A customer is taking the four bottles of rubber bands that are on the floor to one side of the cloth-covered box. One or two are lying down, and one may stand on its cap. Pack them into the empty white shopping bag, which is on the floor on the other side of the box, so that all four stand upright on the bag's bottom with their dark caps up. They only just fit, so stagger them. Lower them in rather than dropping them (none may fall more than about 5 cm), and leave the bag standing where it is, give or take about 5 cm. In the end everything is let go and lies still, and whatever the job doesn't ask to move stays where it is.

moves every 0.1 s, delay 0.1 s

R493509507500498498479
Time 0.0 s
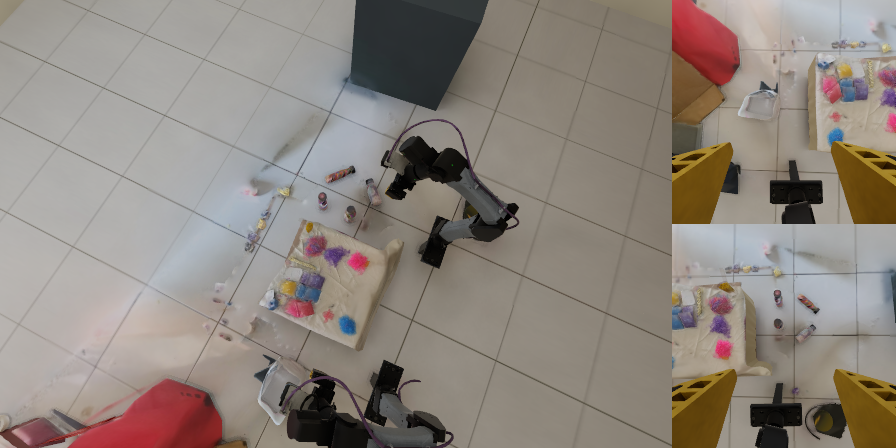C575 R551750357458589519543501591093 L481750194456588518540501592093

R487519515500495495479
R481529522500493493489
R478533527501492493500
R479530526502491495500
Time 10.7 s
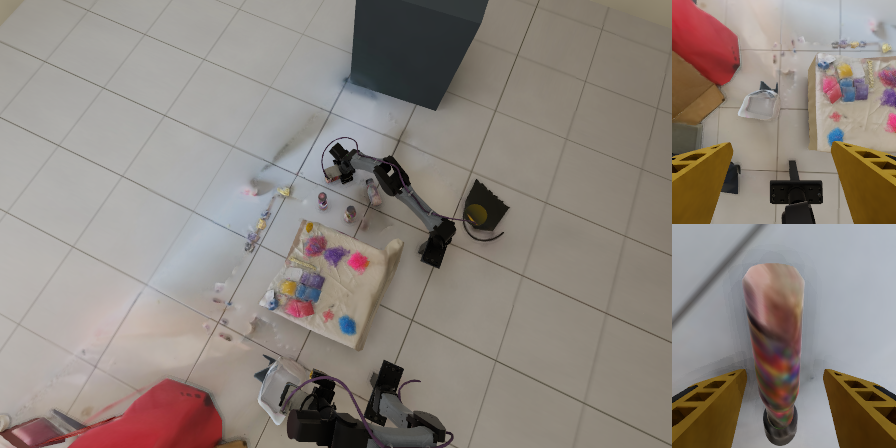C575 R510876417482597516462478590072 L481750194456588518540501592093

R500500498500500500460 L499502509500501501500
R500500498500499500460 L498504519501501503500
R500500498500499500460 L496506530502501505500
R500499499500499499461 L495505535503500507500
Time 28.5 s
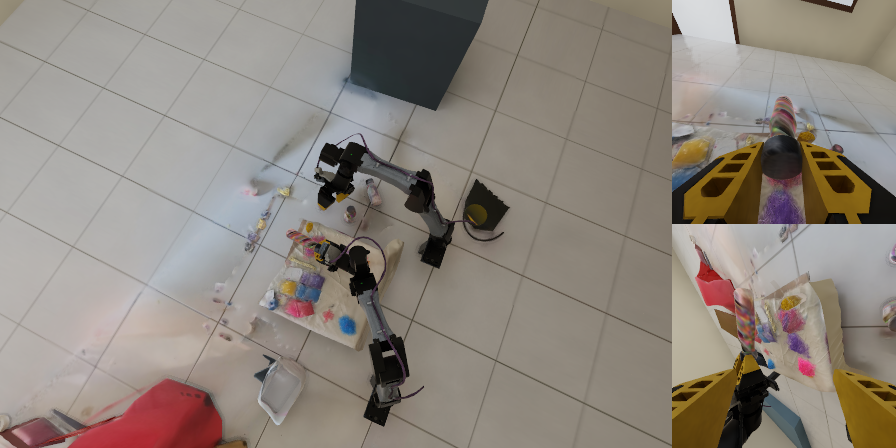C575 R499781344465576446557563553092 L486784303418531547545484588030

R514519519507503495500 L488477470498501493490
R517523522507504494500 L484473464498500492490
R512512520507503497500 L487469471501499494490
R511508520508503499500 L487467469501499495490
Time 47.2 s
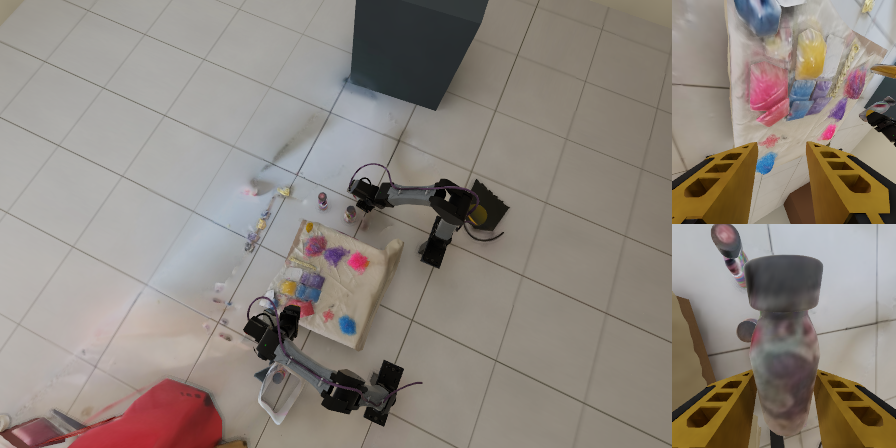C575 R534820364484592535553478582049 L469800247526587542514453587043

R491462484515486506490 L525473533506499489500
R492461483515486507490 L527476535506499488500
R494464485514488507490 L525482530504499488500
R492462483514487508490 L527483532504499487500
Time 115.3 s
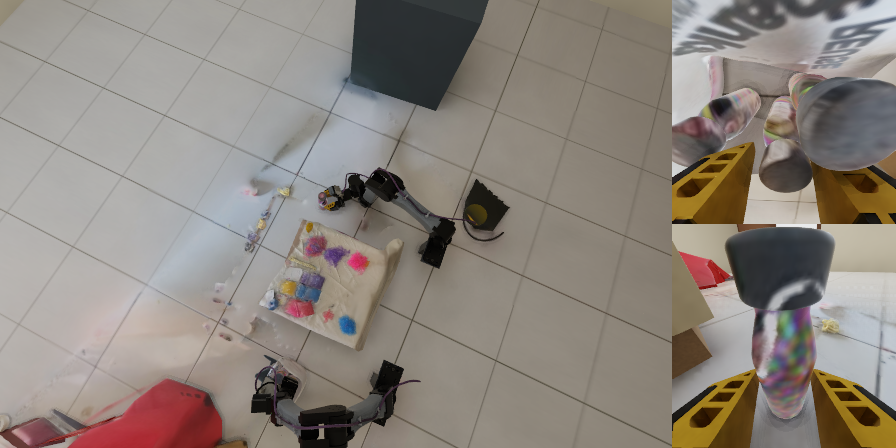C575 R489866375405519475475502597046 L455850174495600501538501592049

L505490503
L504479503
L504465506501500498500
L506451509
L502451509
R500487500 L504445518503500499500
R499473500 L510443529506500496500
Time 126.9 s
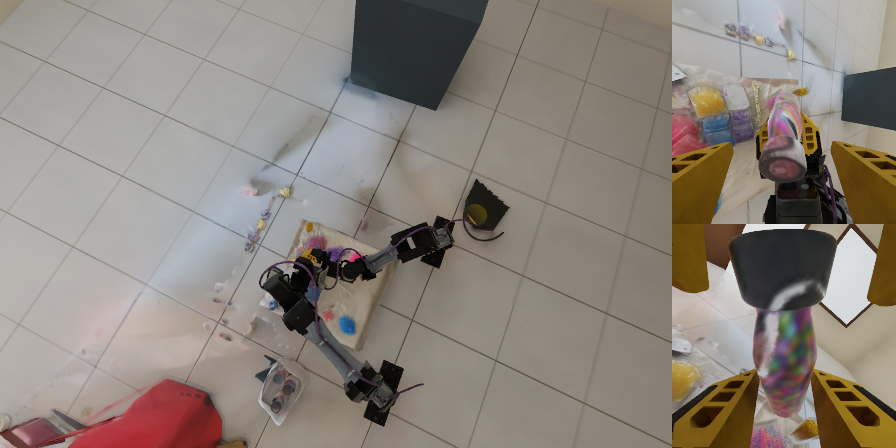C575 R473786293404496528524438575046 L472772282496579562534443575083

R500502500 L500499499500499501460
R500502500 L499495500501500501460
L499494499501500502460
L498494497501499501462
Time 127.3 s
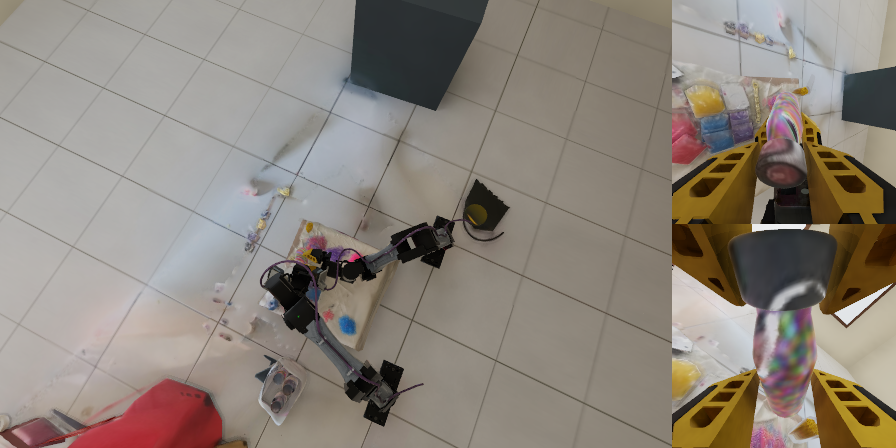C575 R473786293404497528524437574046 L473774282497579561534443575039

L498494497501499501462
L498495497500499501462
L498494497
L498494497
L498494497
L498494497
L498494497
L498494498
L498494498
L498494497
L498494497
L498495497
L498495498
L498494498
L498494497
L498494497
L498494497
L498495498
L498494498
L499495498
L499495498
L498495498
L498494497
L498495497
L499494498
L499494498
L499495498
R500500500499500500540 L498495498
R500500500499500500540 L498494498
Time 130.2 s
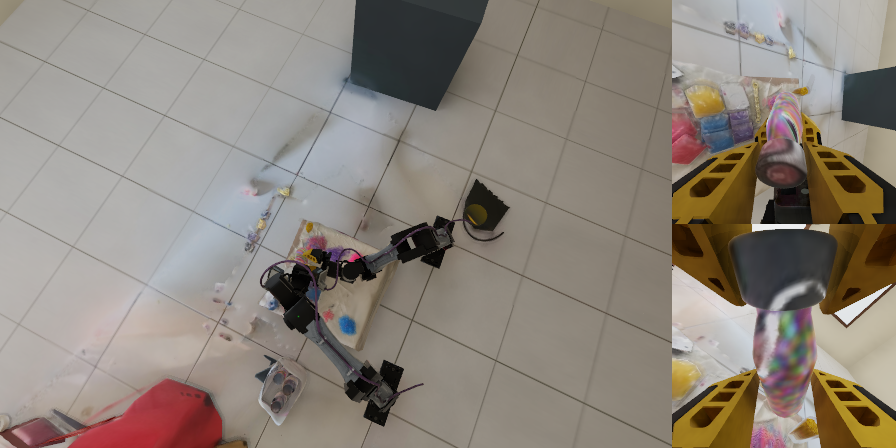C575 R473786293404497528524438574049 L473774282497579561534443575039

R500501500500500500539 L498494498
R500505500502500498510 L499494498
R499507500503500496500 L500494498
R499509500503500495500 L500494498
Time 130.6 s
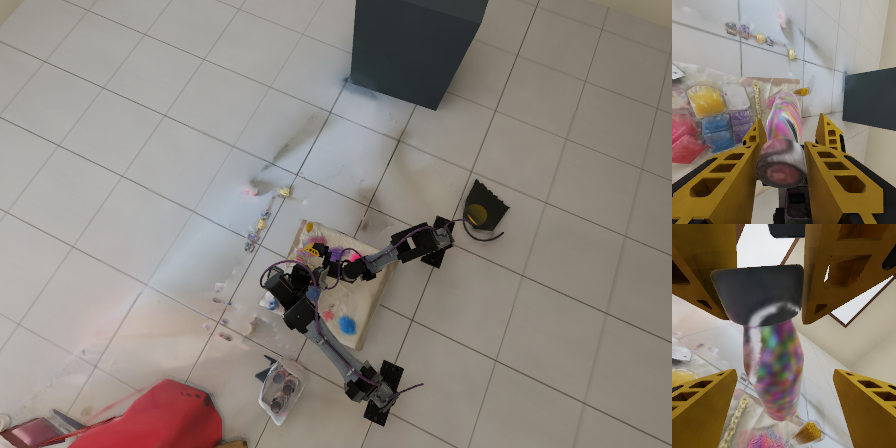C575 R473784293404493528527441576092 L473774282496579561534443575039

R499511500503501494500 L500494498
R499511500503501494500 L500494498
R499511500504500494500 L500494498
R499511500504500494500 L500494499
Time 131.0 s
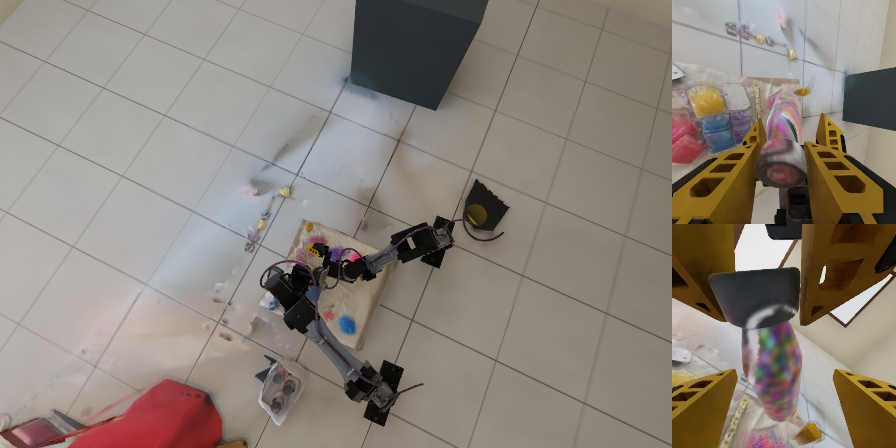C575 R473783293404493528527442577092 L473774282496579561533443575039

R502511498504500494500 L500494499
R506511497504500494500 L500494499
R509511497504501494500 L488492498
R511509496504501495500 L475489497
R512505495503501496500 L471491485498497500490
R512502497503501497500 L472499468495495499490
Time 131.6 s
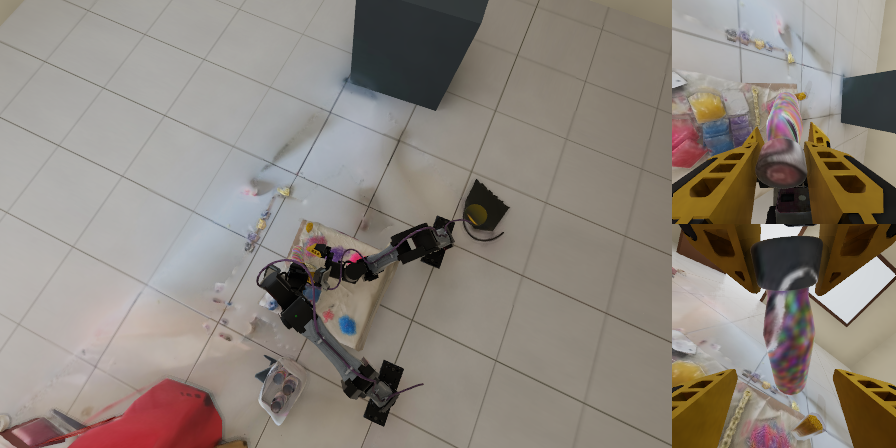C575 R475786292404495528525441576092 L468771283494578562533443575039

R510500499503501497500 L483504461492496497490
R510500500503502497500 L487503459492496498490
R510501500503502497500 L490500459492496499490
R511502499504502496500 L490499455492495500490
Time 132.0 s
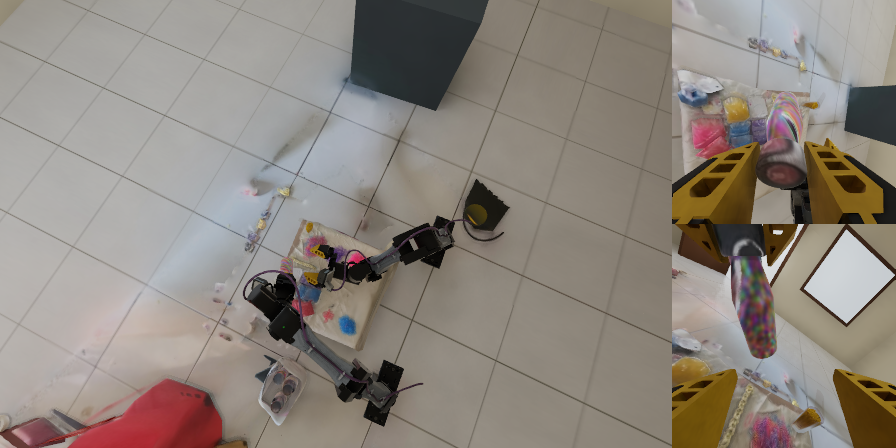C575 R478786292404494528526441577092 L460772273491582557526446580039

R508502499504501496500 L495497464494497500490
R508501502504502496500 L497495461494497501490
R509501504504503496500 L499489458494497502490
R511502505504503496500 L499487451493496502490
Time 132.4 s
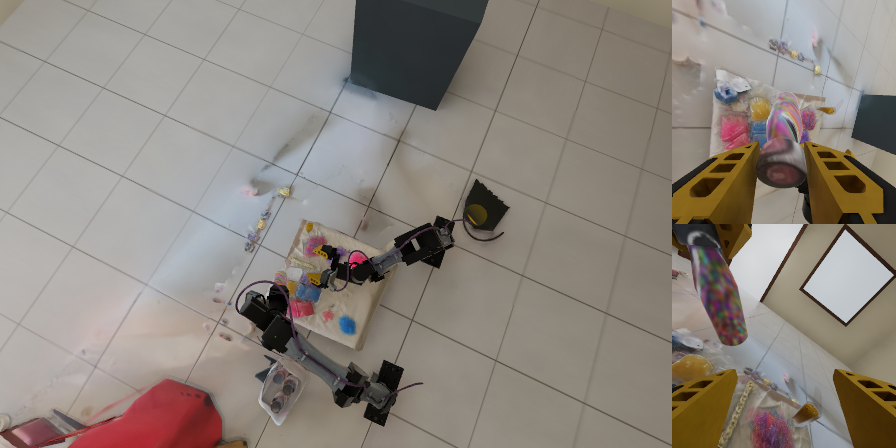C575 R480786292404494528526441577092 L455776263490586550519452586039

R508502503504503496500 L500484460495497503490
R506502506504503496500 L501486458495497503490
R505502509504504496500 L503489457494497502490
R505502512504504496500 L502491451493496501490
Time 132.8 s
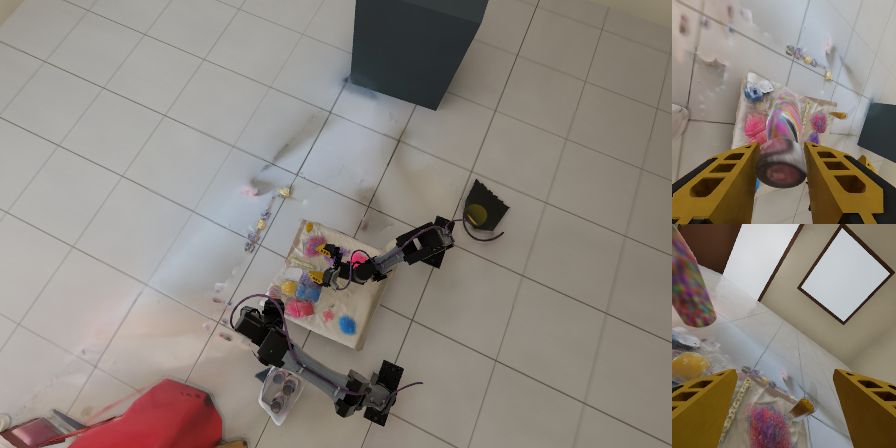C575 R483785293405494530528442576092 L452775251487588545513457589039

R504502510504504496500 L502489461495497502490
R502502511504504495500 L502491459494496501490
R501502515505505495500 L504492458493497501490
R501502519505506495500 L504494451492496501490
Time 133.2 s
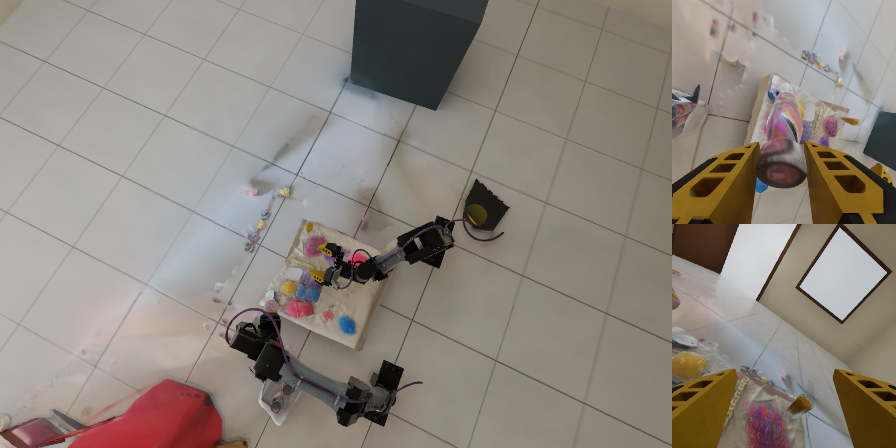C575 R484785294405493531529442576092 L449776240484591539507462592039

R501504517505505495500 L506492460494497501490
R501504516505505494500 L505493459494497501490
R501504516505505494500 L505494459493497501490
R501503518505505494500 L505497453492496500490
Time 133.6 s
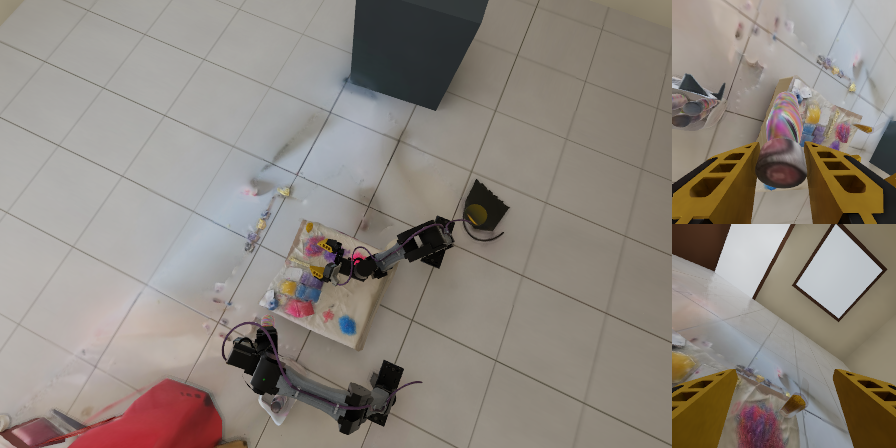C575 R484784298406493534532443575092 L447778227483593532500467594039

R501504515505505494500 L507495461494497500490
R501506516505505494500 L507495460493497500490
R501506516505505494500 L508496459493497500490
R501505518505505494500 L508498454492496500490
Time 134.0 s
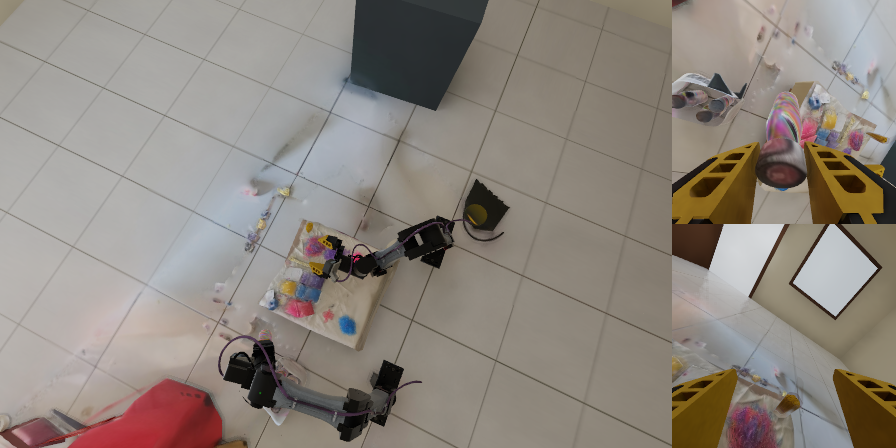C575 R484783301407493537534443575092 L445780217482595526494472596039

R501505516505505494500 L509496462493497500490
R501503515505505494500 L507496461493497500490
R501503516505505494500 L506497461493497501490
R501503518505505494500 L507500455492496500490
